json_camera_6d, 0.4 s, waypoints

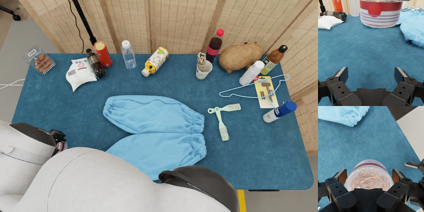R -391 168 664, -1 35 94, -60 75 -28, 83. L -506 252 748, 64 -44 63, 71 66 -25, 85. Camera 837, 0 -37 -93
{"right": {"position": [-0.391, 0.168, 0.664], "rotation": [0.799, 0.567, -0.200, -0.601, 0.747, -0.284], "gripper": 0.083}, "left": {"position": [-0.506, 0.252, 0.748], "rotation": [0.308, -0.610, -0.730, 0.707, 0.660, -0.254], "gripper": 0.085}}

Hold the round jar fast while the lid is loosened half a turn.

{"right": {"position": [-0.420, 0.193, 0.742], "rotation": [0.784, 0.577, -0.230, -0.621, 0.728, -0.292], "gripper": 0.044}, "left": {"position": [-0.506, 0.252, 0.750], "rotation": [0.302, -0.609, -0.734, 0.708, 0.658, -0.255], "gripper": 0.085}}
